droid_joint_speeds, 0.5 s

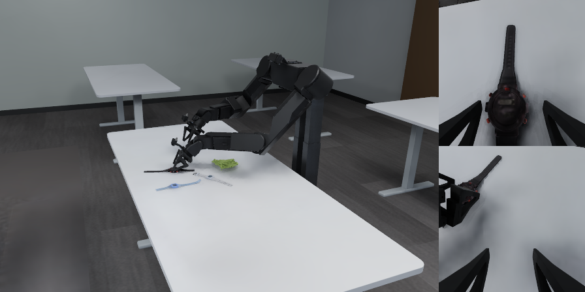R joints -18 41 33 -103 -43 -19 54, 462 -261 103, 64 16 -75, 24 -97 0, 52. L joints 38 13 -49 49 24 29 -37, 569 -118 30, 69 -21 -70, -28 -96 1, 72. Camera 1017 1669 801, -34 -88 -34, -93 36 0

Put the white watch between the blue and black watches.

[0.00, 0.00, 0.00, 0.00, 0.00, 0.00, 0.00, 0.47, -0.09, -0.54, -0.14, 0.82, 0.13, -0.32, -0.49, 0.27]
